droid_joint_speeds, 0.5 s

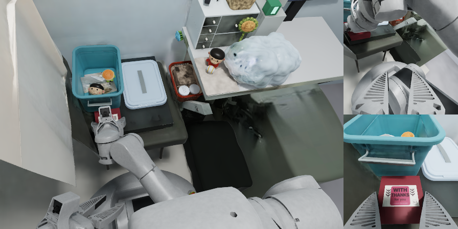R joints -54 20 -32 -95 19 -53 -52, 497 79 33, 61 -2 -79, -2 -100 1, 115. L joints 154 48 -49 -159 -56 27 -15, 147 107 191, 31 -65 -69, -59 -70 40, 61. Camera 37 58 982, 41 -23 -88, -25 -96 14

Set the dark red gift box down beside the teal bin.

[0.01, -0.01, -0.01, 0.00, 0.01, -0.01, 0.00, 0.00, 0.00, 0.00, 0.00, 0.00, 0.00, 0.00, 0.00, 0.50]
